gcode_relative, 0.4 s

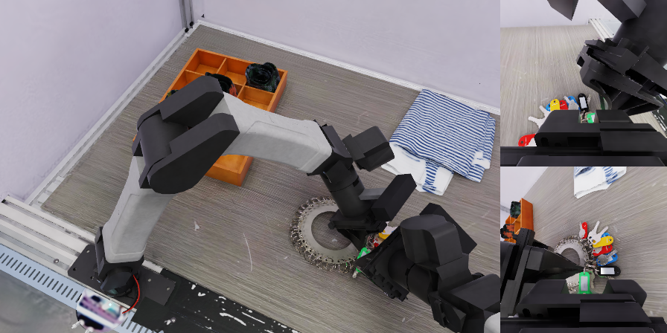R 183 -97 51, 52 37 -77, -14 -85 -51, 18. L 235 -85 32, -28 -69 -66, -95 29 10, 1. Camera -126 -3 719, 53 22 -82, 40 -92 1

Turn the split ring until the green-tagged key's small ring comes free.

T1 G91 G1 X-3.9 Y-3.3 Z-6.8 A0.2 B-0.2 C-0.1 S0.0
T2 G91 G1 X-0.3 Y2.8 Z-1.2 A0.4 B-0.2 C-0.2 S15.1
